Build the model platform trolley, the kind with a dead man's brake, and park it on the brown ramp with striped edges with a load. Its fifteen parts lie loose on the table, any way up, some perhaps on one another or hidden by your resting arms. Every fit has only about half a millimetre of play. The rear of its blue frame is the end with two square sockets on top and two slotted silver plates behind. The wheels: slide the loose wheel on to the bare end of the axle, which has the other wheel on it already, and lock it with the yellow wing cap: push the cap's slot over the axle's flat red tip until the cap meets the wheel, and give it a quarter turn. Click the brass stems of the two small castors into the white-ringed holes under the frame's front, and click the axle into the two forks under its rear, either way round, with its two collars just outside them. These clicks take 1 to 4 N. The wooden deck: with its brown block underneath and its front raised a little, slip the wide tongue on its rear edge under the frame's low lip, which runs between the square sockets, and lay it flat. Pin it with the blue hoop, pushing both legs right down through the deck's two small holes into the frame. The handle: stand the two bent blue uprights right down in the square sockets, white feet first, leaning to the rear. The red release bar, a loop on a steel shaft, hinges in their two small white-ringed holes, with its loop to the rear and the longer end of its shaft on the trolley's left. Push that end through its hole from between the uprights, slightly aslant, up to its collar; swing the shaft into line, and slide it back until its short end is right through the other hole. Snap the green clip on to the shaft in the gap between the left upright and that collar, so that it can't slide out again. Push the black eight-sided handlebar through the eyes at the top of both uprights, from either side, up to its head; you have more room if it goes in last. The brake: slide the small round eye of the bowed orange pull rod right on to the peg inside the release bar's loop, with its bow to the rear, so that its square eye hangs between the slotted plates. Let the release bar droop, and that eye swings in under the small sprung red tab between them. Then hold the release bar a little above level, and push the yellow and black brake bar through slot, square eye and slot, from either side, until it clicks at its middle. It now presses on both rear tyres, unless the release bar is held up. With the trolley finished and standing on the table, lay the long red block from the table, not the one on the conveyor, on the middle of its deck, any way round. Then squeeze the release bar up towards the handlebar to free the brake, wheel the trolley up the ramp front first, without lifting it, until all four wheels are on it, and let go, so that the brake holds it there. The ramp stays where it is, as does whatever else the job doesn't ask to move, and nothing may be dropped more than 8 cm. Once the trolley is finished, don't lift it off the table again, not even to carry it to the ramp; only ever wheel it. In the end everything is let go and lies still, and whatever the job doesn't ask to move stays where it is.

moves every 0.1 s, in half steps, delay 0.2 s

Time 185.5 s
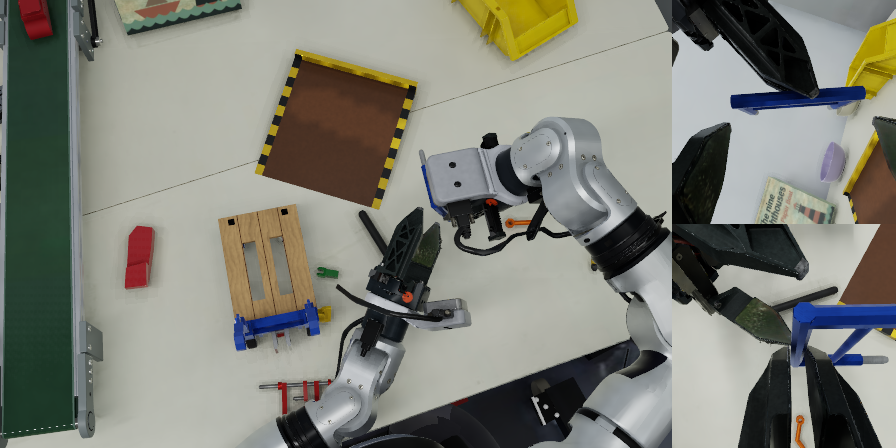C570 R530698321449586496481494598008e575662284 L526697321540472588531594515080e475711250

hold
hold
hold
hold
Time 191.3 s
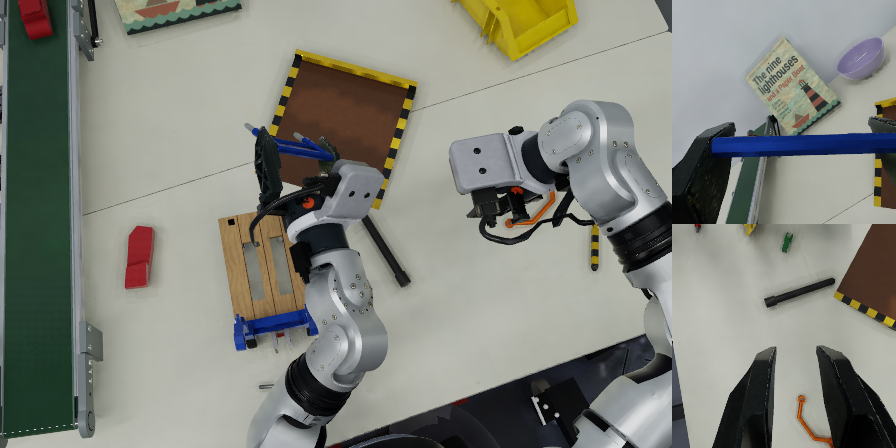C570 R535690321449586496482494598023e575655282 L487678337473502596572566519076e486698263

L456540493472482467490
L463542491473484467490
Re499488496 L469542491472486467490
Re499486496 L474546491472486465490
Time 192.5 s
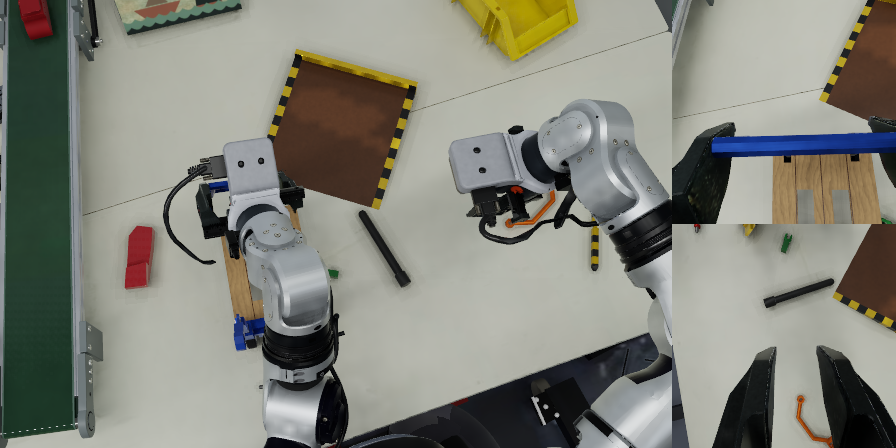C570 R535690321449586496482494598023e575654281 L474699332471565571596518523076e491685268

L510526501489504483490
L511518504492504487490
L506508506495504490490e503484503
Re497488497 L504504506496502492490
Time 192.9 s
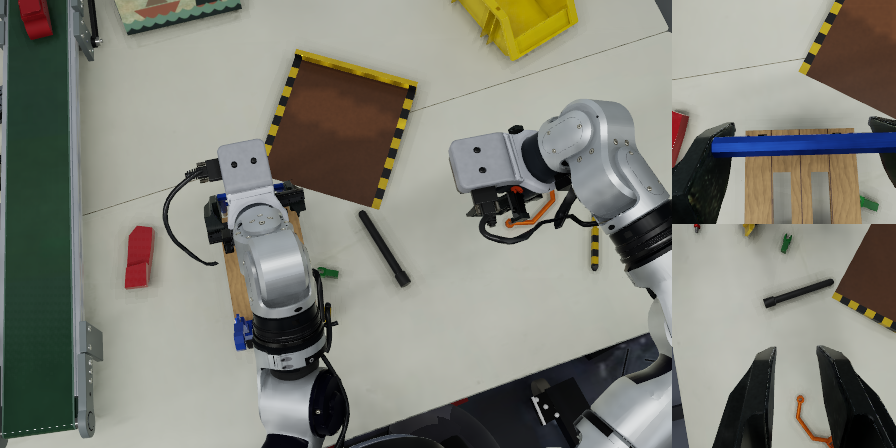C570 R535690321449586496482494598023e575653281 L476707331482576562598505522076e491682269

Re497486497 L498506506
R501504498 L496508505
R503510497 L495504507502502505490
L494506504504502506490
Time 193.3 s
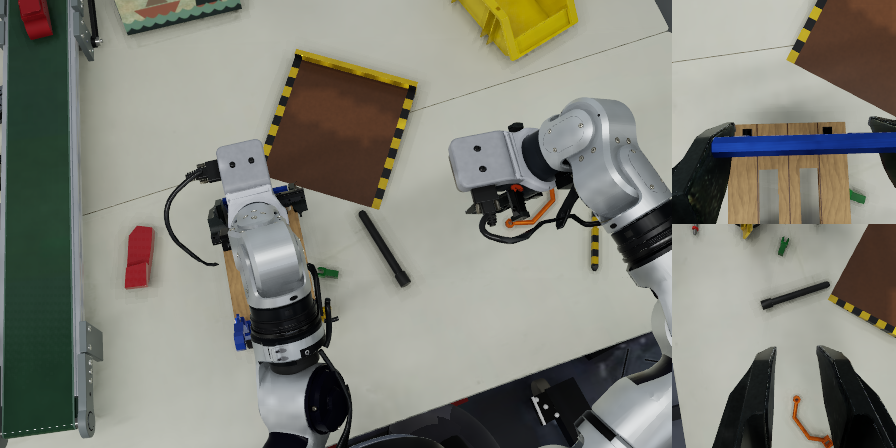C570 R535690321449586496482494598023e575652281 L478709331488579560598500521076e491681269

L496506505504502506490
L495496507504502506490
L497486509506502506490
L495488507504502506490
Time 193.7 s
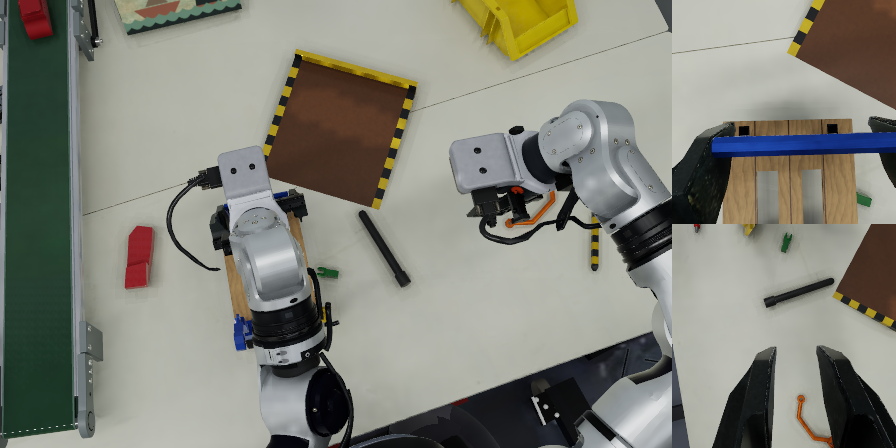C570 R535690321449586496482494598023e575652281 L477712331487579560598500521076e491683269

L495486507504502506490
L494488506504502506490
L494488506504502506490
L496490505
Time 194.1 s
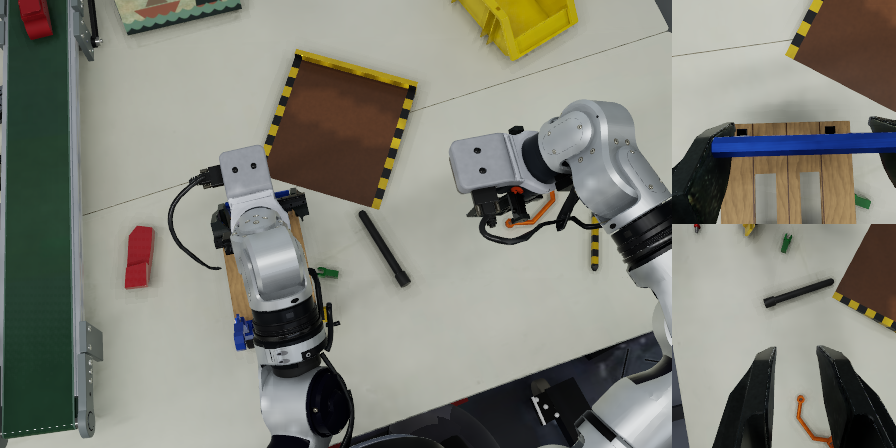C570 R535690321449586496482494598023e575652281 L477712331487579560598500521076e491683269

L499494502
hold
hold
hold
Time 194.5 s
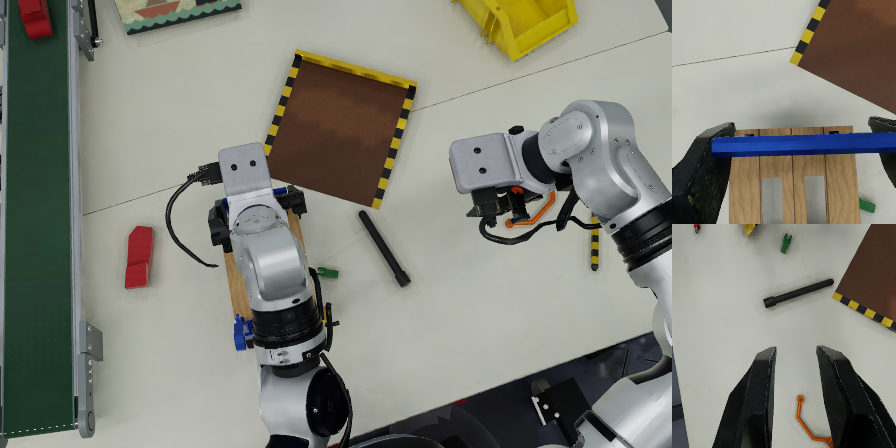C570 R535690321449586496482494598023e575652281 L477711332486577562598502520076e491683269

hold
L496506501
L493510502497498501490
L496508501
L498504499
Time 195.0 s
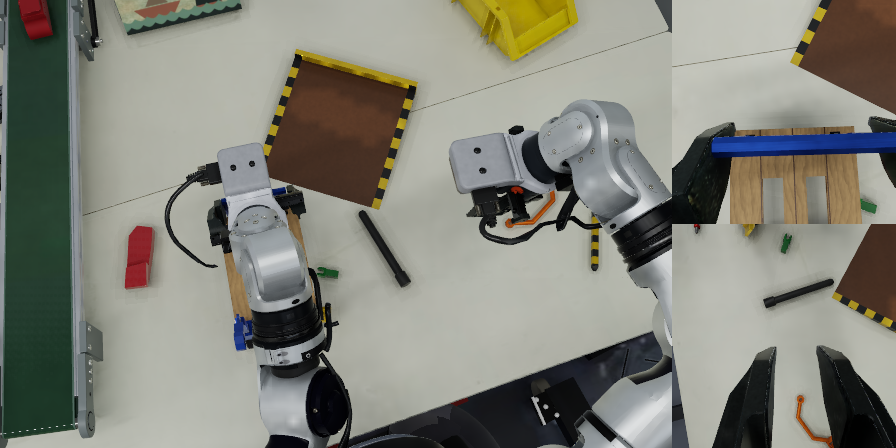C570 R535690321449586496482494598023e575652281 L476711332485578561598503521076e491683269

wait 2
L501500503
hold
L501504503
L504508501
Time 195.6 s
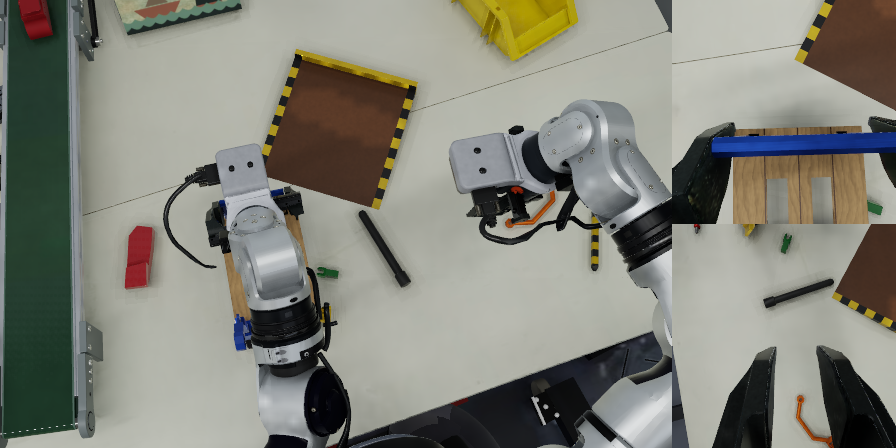C570 R535690321449586496482494598023e575652281 L475712332484578560598503521076e491683269

L504512501
L502516501
L500514500
L500514500
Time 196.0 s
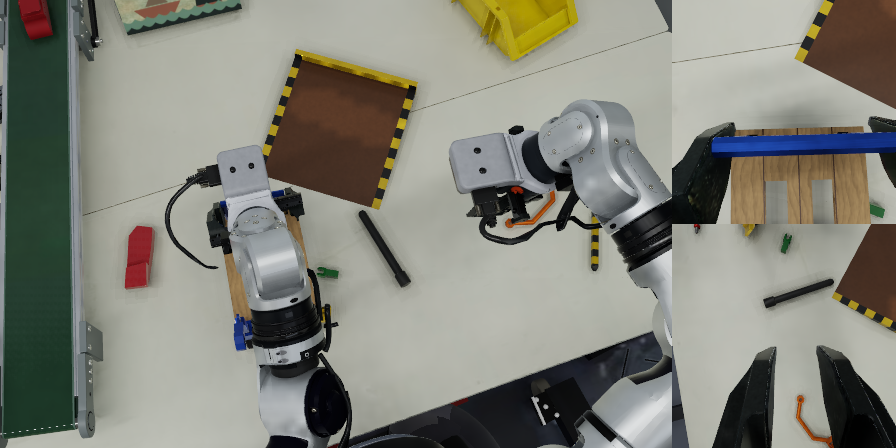C570 R535690321449586496482494598023e575652281 L476714332484578560598503521076e491684269

L502512501
L502512501
L502514501
L502514501e512500496
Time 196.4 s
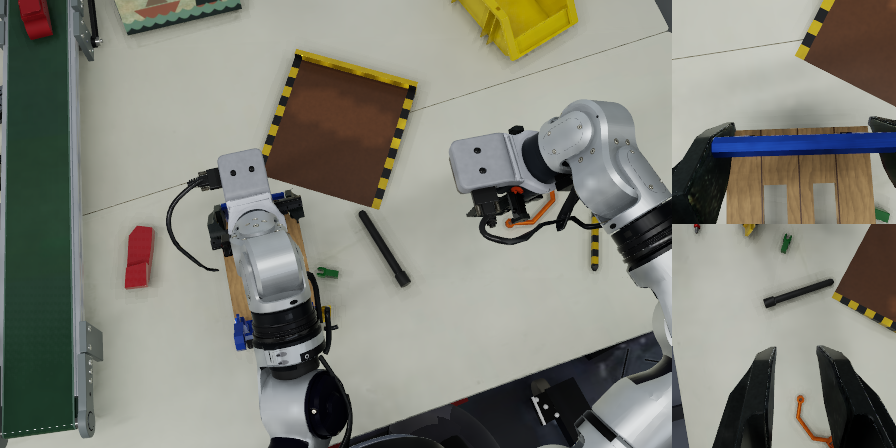C570 R535690321449586496482494598023e575652281 L476716332485578561598503521076e491685268

L502508501e511498498
L496504499
L498504499
hold
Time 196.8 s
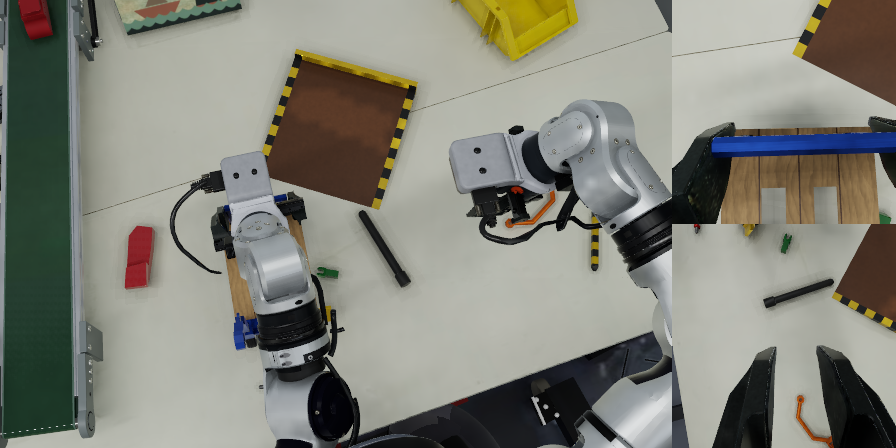C570 R535690321449586496482494598023e575652281 L476718332485578561598502521076e492685268

hold
hold
hold
hold
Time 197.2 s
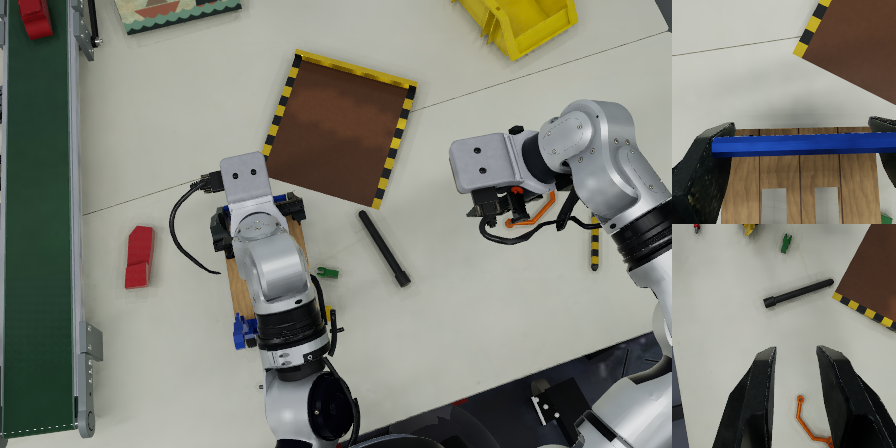C570 R535690321449586496482494598023e575652281 L476718332485578561598503521076e492685268

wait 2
L500500500499502502490
L500504500
L500508500
L498506499
L499506497
L499506496
L499506496
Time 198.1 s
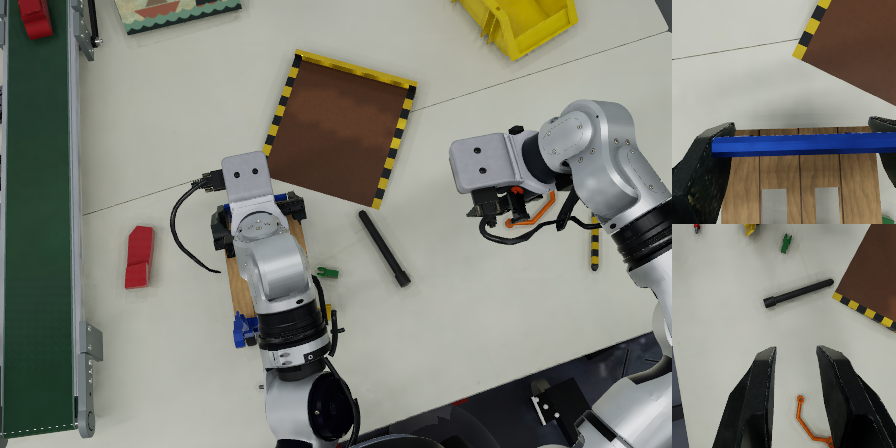C570 R535690321449586496482494598023e575652281 L476718332485577562598503520076e493685268

L497506497
L497506497
L499506497
L499506497
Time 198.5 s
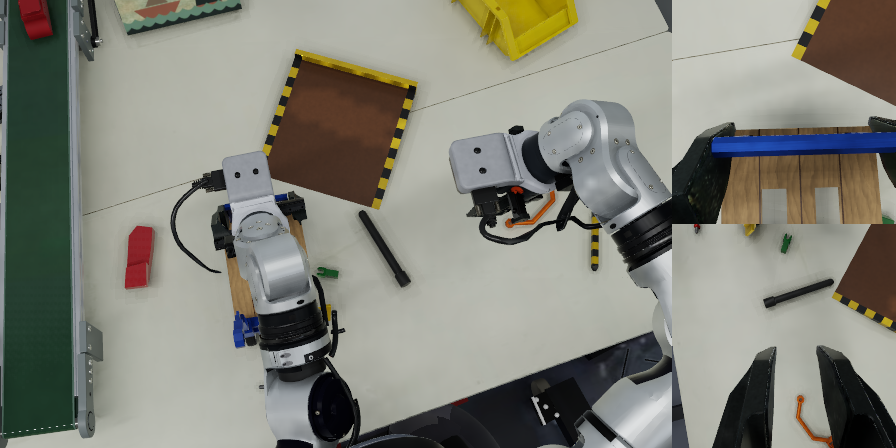C570 R535690321449586496482494598023e575652281 L476718333485577562598503520076e493686268

L499506497
L499506497
L499506496
L499504496
L499504496
L501506496
L499504497
L499504497
L501504498498500499514
L503502499498500499507
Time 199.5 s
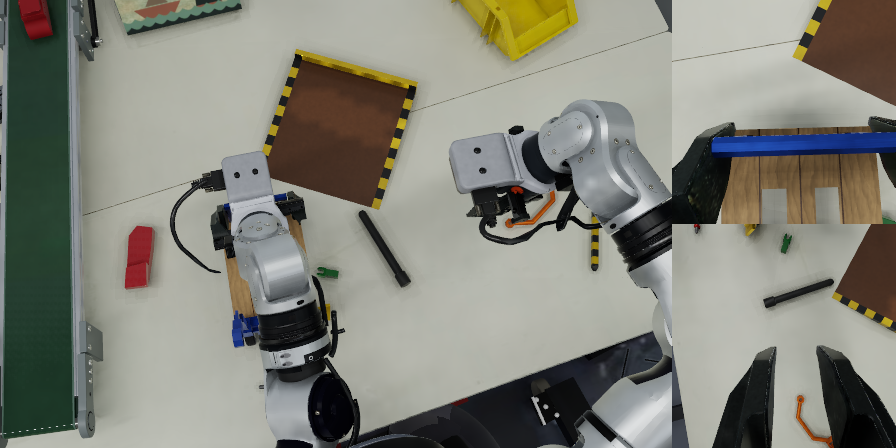C570 R535690321449586496482494598023e575652281 L476718333485577562598504520076e493686268

L503502499498500499505
L502488507
L501484509506502500500
L501484509506502500500
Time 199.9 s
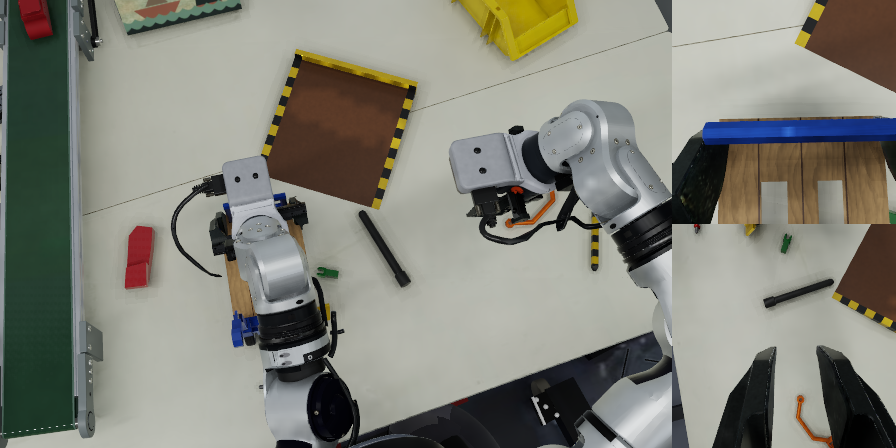C570 R535690321449586496482494598023e575652281 L476720331485579559598504520080e492686268

L501484509506500500500
L499486508
L500488506
L502494505
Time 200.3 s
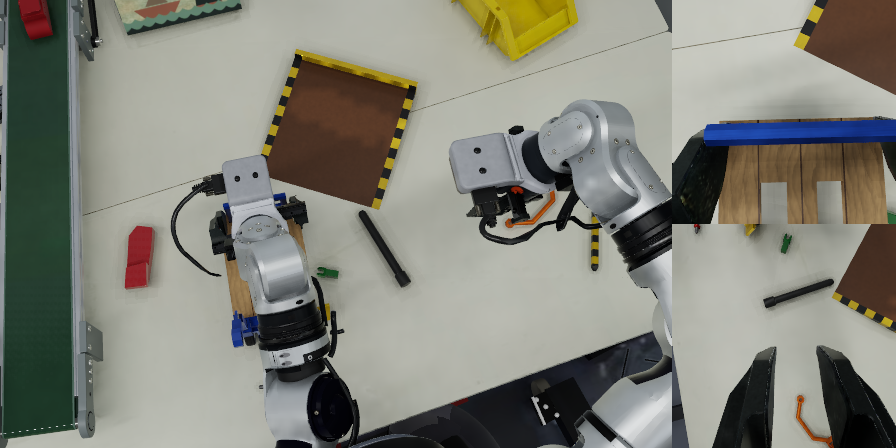C570 R535690321449586496482494598023e575652281 L476719331485579560598504520080e492686268

L501496503
L503498503
hold
hold
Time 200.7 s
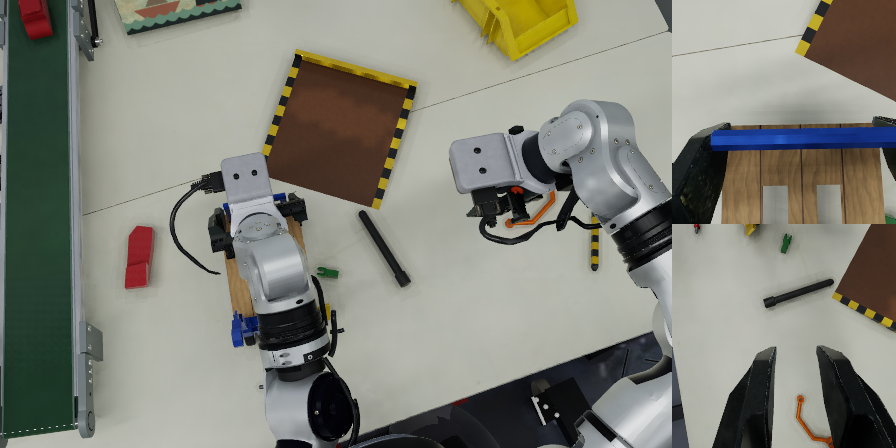C570 R535690321449586496482494598023e575652281 L476718332484578561598504520080e492686268

hold
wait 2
R508502471496502499500 L502496488
R516504442494502500500 L505490479
R518508426490502499500 L502486471
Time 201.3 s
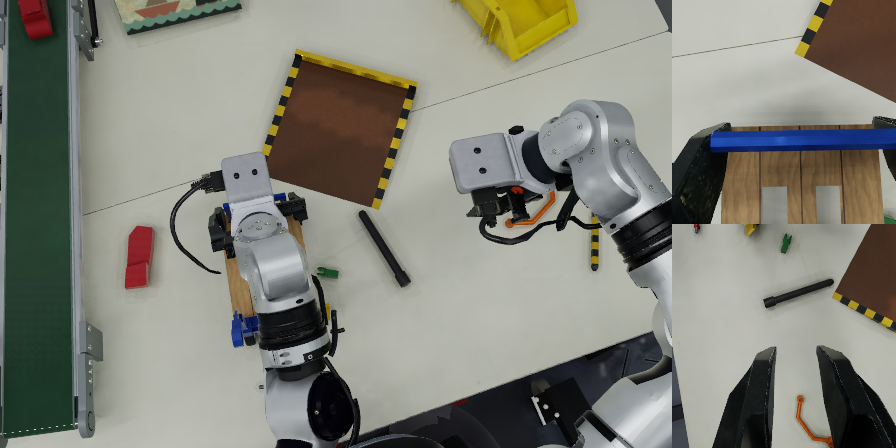C570 R536690320449586496482494598023e576652279 L476718332485578561598503520080e493686267

R504518418488502498500 L501484468
R493524417488502498500 L501484466
R491526418488502498500 L501484466
R480532425488502498500 L482478479506506508500e493522491
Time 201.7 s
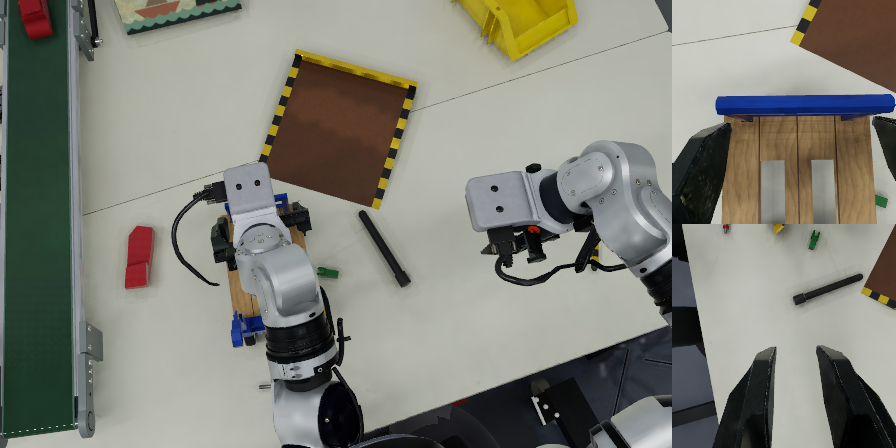C570 R538692307449586494486499599023e582651272 L477716327485578561598503520080e494689266

R470536428488504498500 L462472488512514515500e472526494
R467538431486504497500 L445468493514516520500
R464540434486504497500 L450464497515520522500
R458542438488504498500 L460464499516522521500
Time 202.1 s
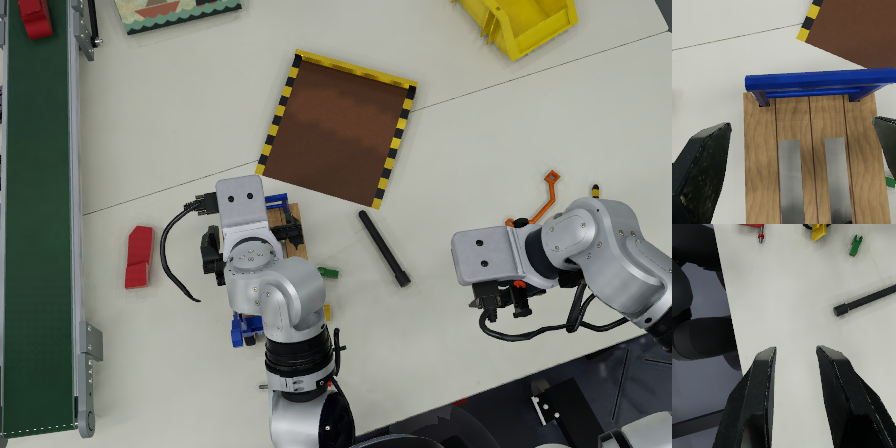C570 R535696296449586490487504599023e585651268 L473713324486575565599506515080e491693265

R458542440488504498500 L463468497514522520500
R456544446488506498500 L465472496515522518500e481522487
R452546449486506497500 L465474496515522518500e488522485
R454548452486506497500 L460476492515518518500
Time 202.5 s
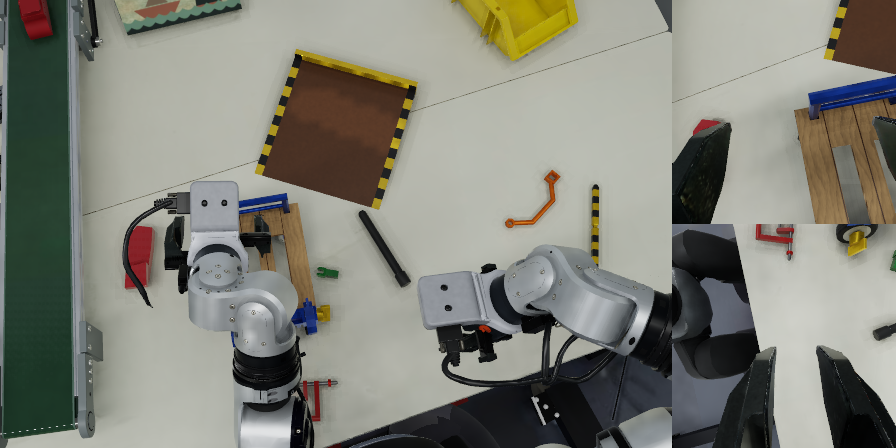C570 R526703285449585487490509599023e582651271 L465707324487566574598518502080e482698263

R452550457487506495500 L457476491515518518500
R448550462489508496500 L464478494515520518500
R445546463488506498500 L472480494514522515500
R444546474490510499500e442538556 L475484493514520515500
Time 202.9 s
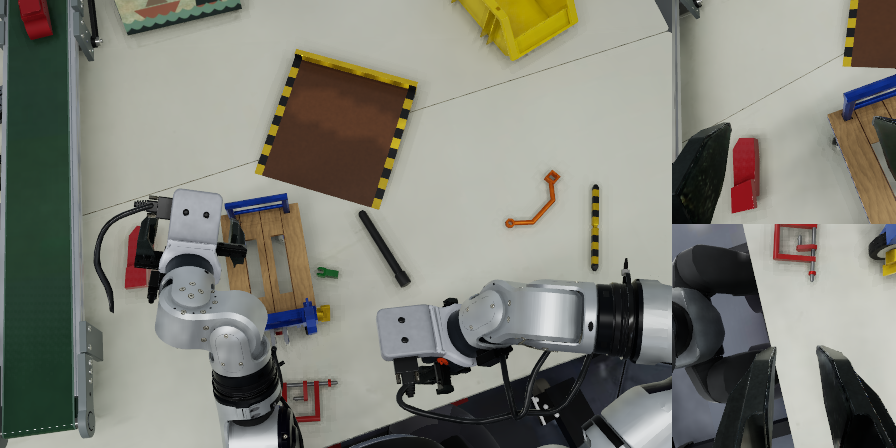C570 R517710278450585483490514599023e577652279 L459704323489559580596528493080e479701261

R440546479490508499500e435546551 L476484491514520514500
R438542484492508499500 L477486492516520514500
R441534492496506501500 L474484491519524519500
R449534495496508501500 L472484488520528522500e454520462
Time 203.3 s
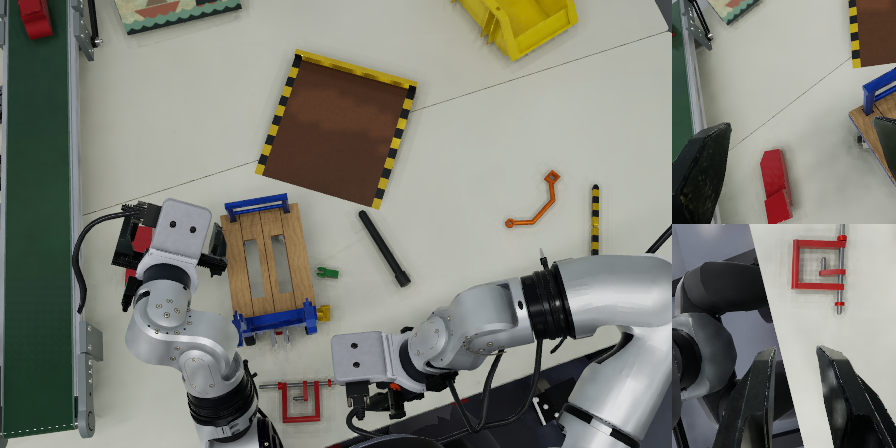C570 R505719272451585479493520598023e564659289 L454701322495550586590540482080e472704256

R453534496494506498500 L473480486522530523500e452518457
R453534494494506498500 L481482487524532523500
R473524499 L486482486524532523500
R491512501 L482482485525530524500
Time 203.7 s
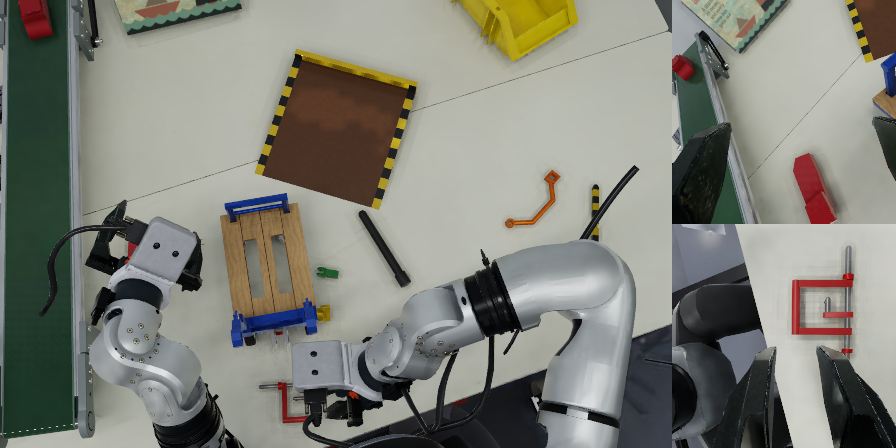C570 R495725271451584478495522597023e554664293 L450699320505541591578555471080e466707250

R500504500 L481486483524530523500
R501504496e504516499 L481488483524530523500
R502502494e504518499 L483490481524530523500
R501500496 L486492480524530523500
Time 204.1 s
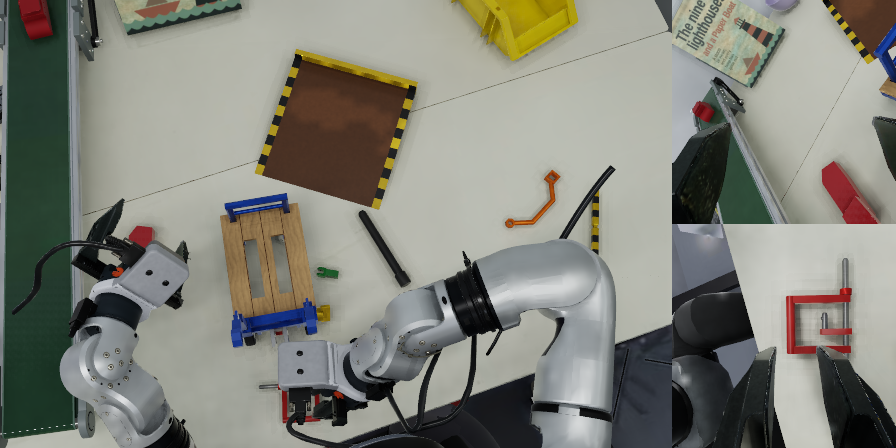C570 R494726271450584479497523597023e551665294 L449697319517532593564569465080e461709245

L488492479524530523500
L489494477524530523500
L492496476524530521500
L494498475524530521500
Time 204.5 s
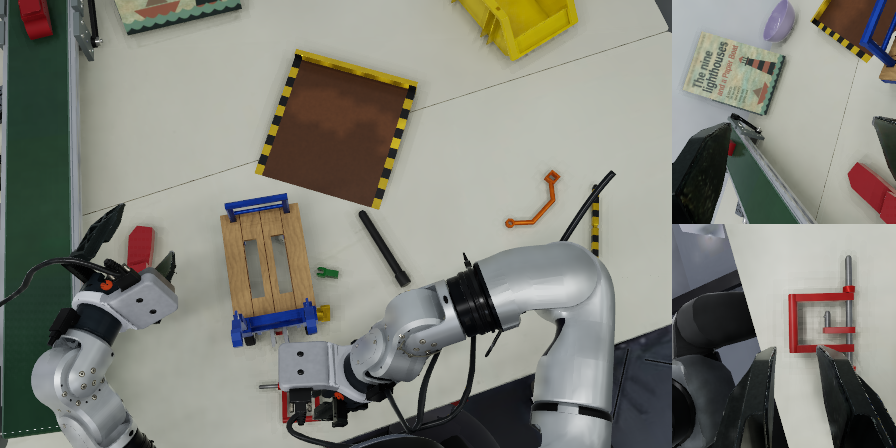C570 R494726271451584478497523597023e552667294 L448696316532524592544582464080e456707241

L501500475526530522500
L505502474526528522500
L512506472525528524500
Re504514499 L516508472525528524500
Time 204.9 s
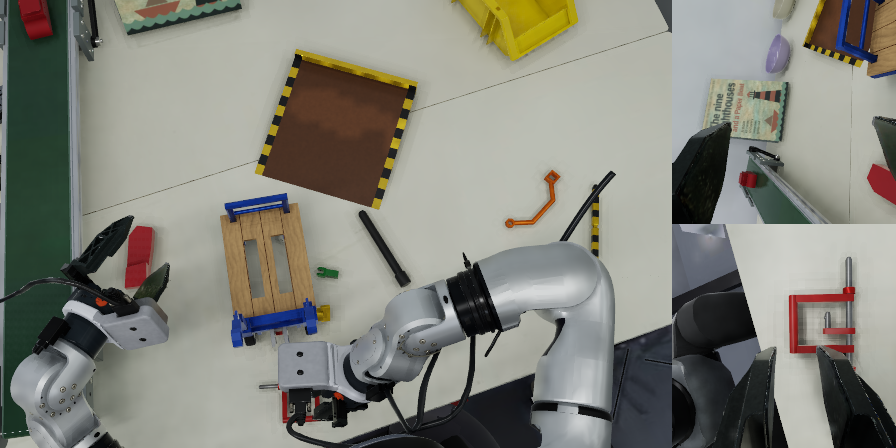C570 R494726271451584478497523597023e552668294 L449698313549518586522592469080e451704240

Re504516499 L521512471524528523500
L520514473520524520500
L512512477515518516500
L509510482513512511500
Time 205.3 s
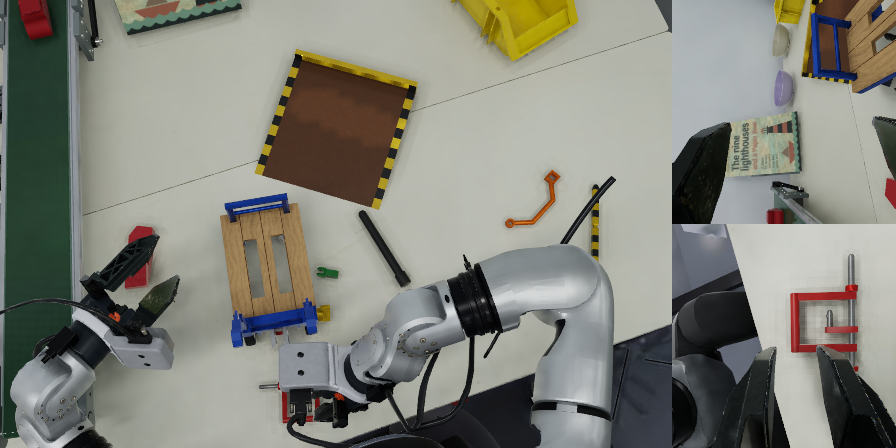C570 R494727271451584478497524597023e552669294 L454700309561515578505597478080e449701241

L505508485512508508500
L502504488511506506500
L501500490509504505500e492492497
L501502492509504505500
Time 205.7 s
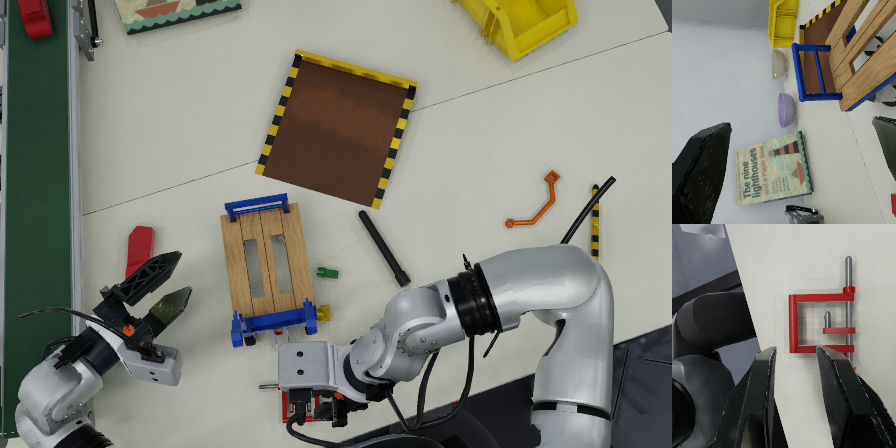C570 R494726271451584478497523597023e552669294 L458703307568515572494599485080e449700243

L501506490508504507500
L501504492507504505500
Re503512499 L496500492506502502500
Re503512499 L494498494
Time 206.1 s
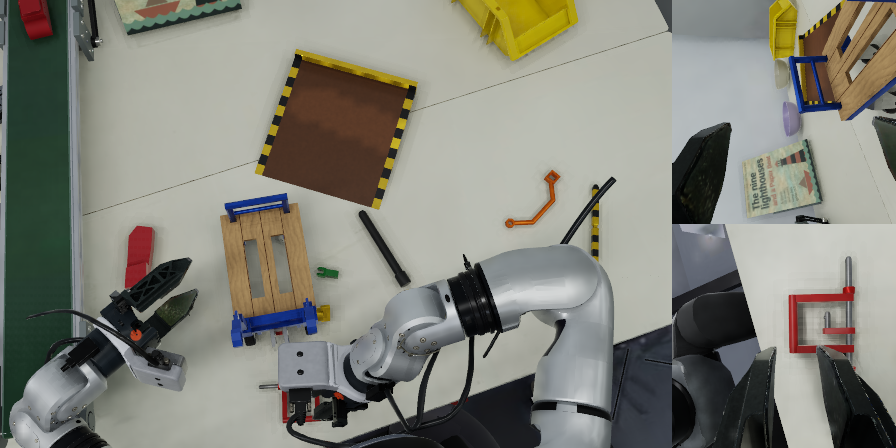C570 R494726271451584478497523597023e552669294 L460704306570515570491599488080e448699243

L493496495
L491492497
L491492497
L489492496
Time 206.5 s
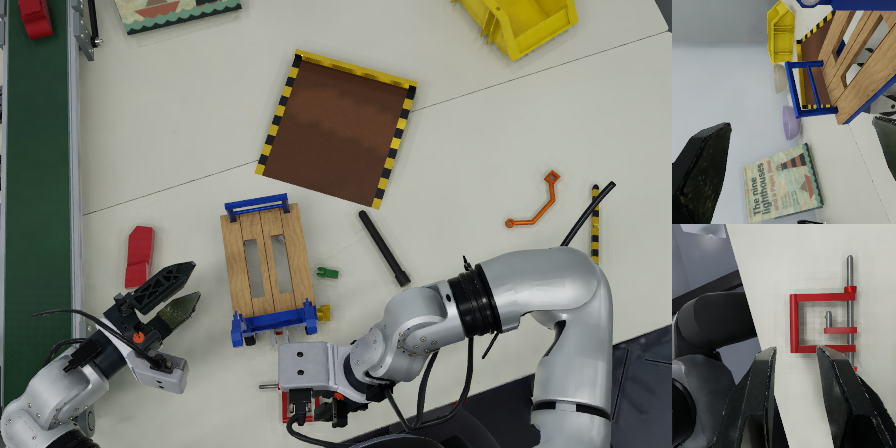C570 R494726271451584478497524597023e553671294 L460705305571515568489599489080e447698242

L491492497
L494494498
hold
hold
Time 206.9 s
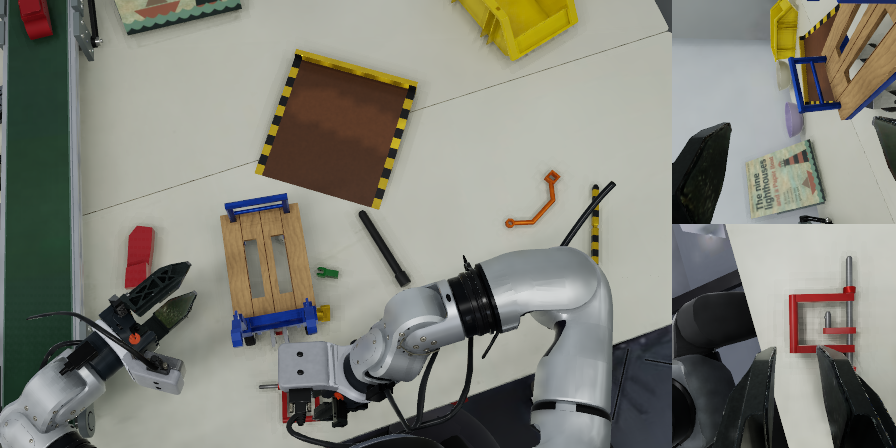C570 R494726271451584478497523597023e552671294 L459704305570514570490599490080e447698241

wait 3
R490526492499498502500
R480550484
R478554486
R482544496
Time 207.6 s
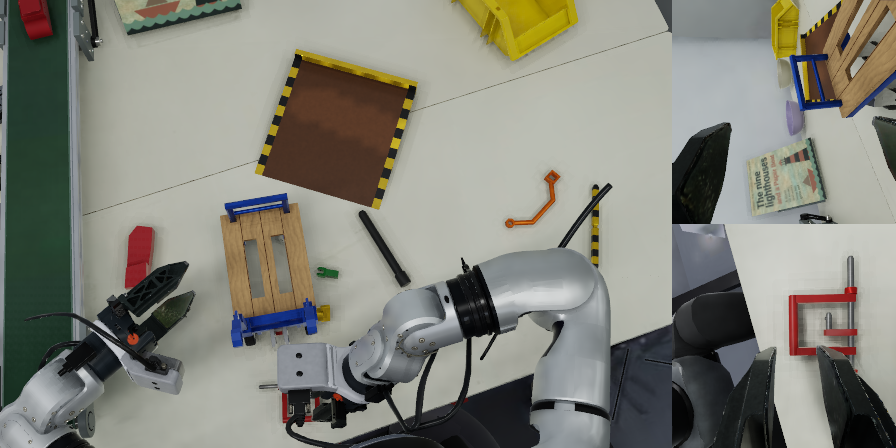C570 R492730269451584476495525597023e551674293 L459704305570514570490599490080e446698241

R485534499
R488530498e493534491
R494518500e498526493
R497506503
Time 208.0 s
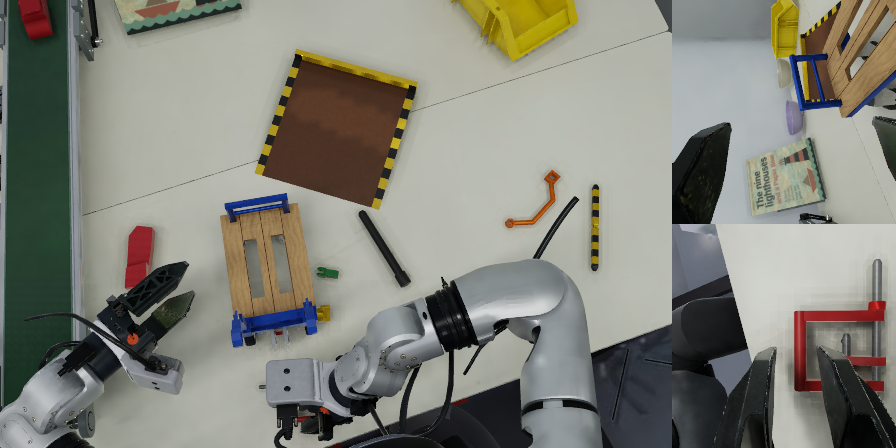C570 R489737267450584477496524597023e548680293 L459704305570514570490599490080e446698241

R499498504504500501477
R500498500502498501477
R501498498501498503490
R501498498499498502494
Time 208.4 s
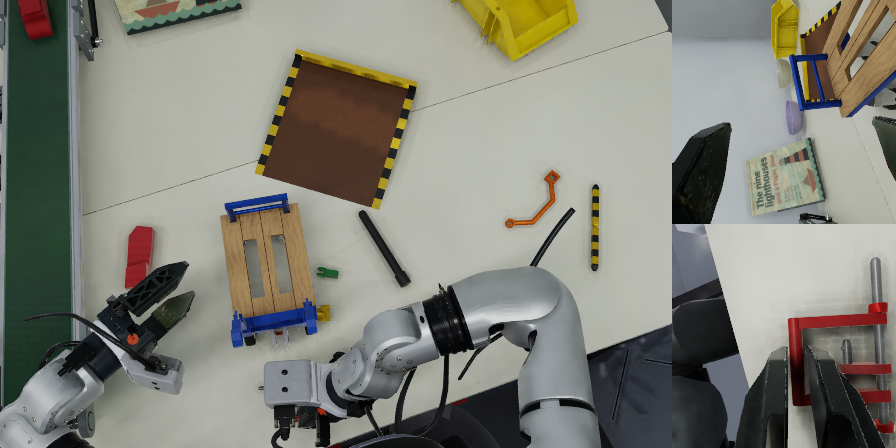C570 R489738268450584478496523597007e548682292 L459704305570514570490599490080e446698241

R499498497499500502494
R499500497500500500494
R499482497
R501464498
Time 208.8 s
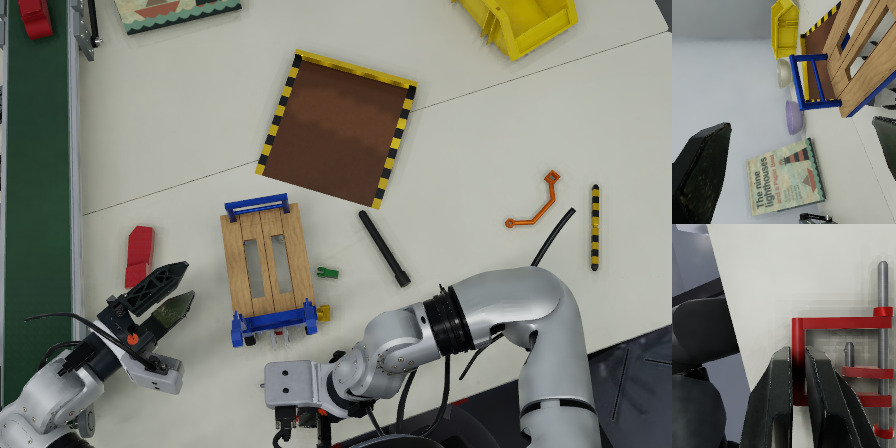C570 R489738268450584478496522597007e548681292 L459704305570514570490599490080e446698241

R501452498
R503450499
R501468496
R503486499e502500501
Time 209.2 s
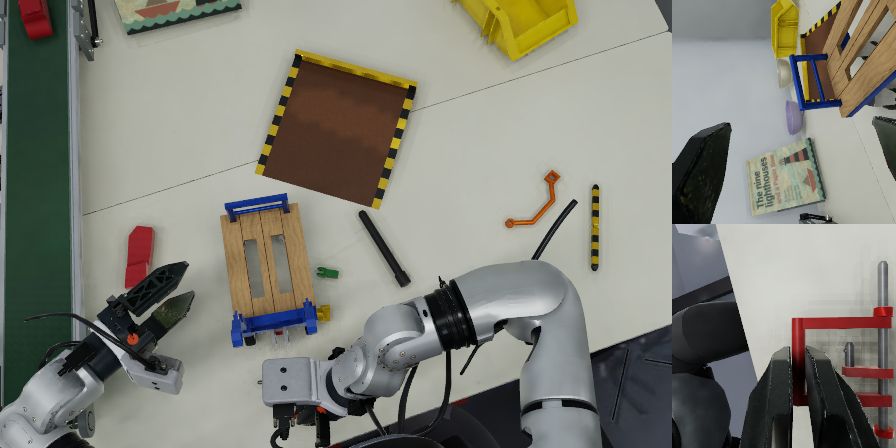C570 R489731268450584479495522597007e548679293 L459704305570514570490599490080e446698241

R500496500e501508498
hold
hold
hold
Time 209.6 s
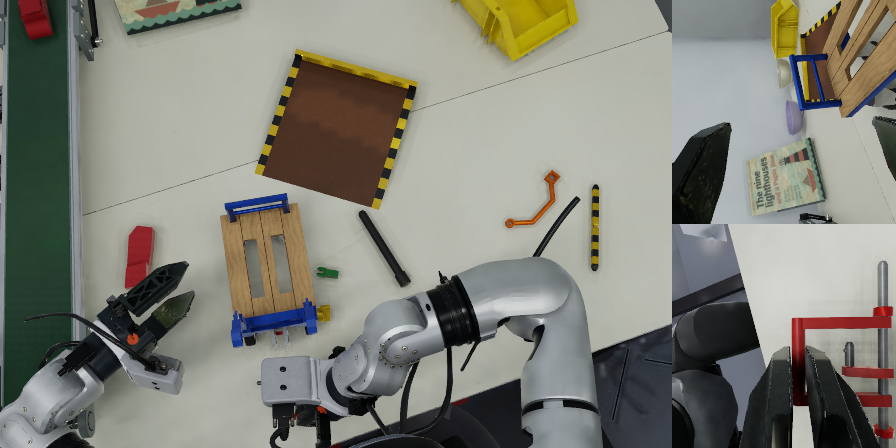C570 R489729268450584478495522597007e548678293 L459704305570514570490599490080e446698241

hold
hold
hold
R513492507503500503494 L494496470507502505460
R527484514507500505494 L484488443513502507460
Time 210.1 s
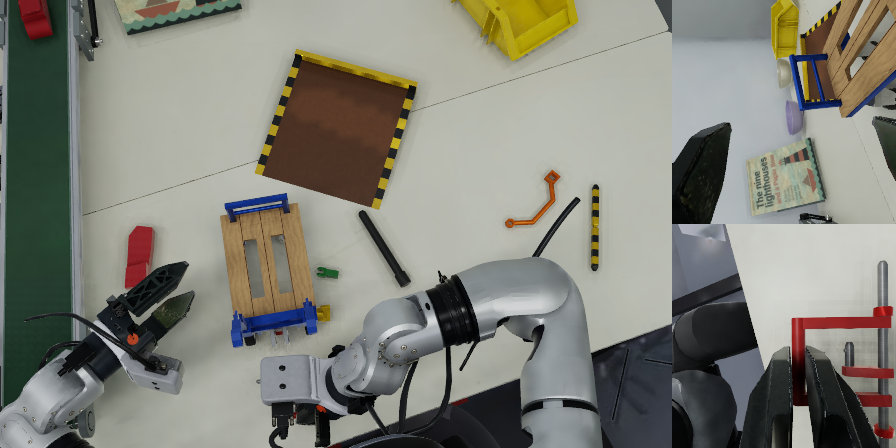C570 R489729268450584478495522597007e549677293 L459704305570514570490599490080e446698239

R531480515507498505494 L485482435516504508460
R529478513508496507494 L510482436521506507472
R533478516508498507494 L529496432523506508484
R531478515509498505494 L528494440523502508494
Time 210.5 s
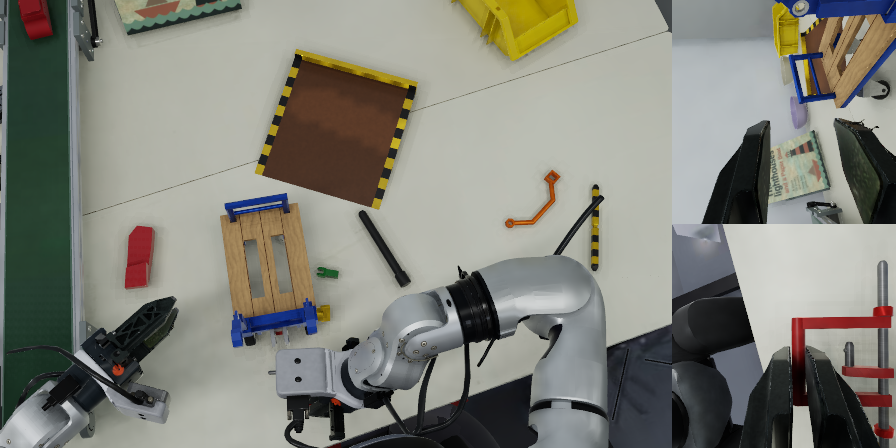C570 R494726271448583481495519598007e554675293 L456703295570513570486599496025e445700230

R531470520516496510494 L535488451527500508500e528534440
R537464528522496514494 L547500451524500509500e539536439
R535462532526496518494 L546510459520496509500
R515468522526494518494 L542508477520490509500
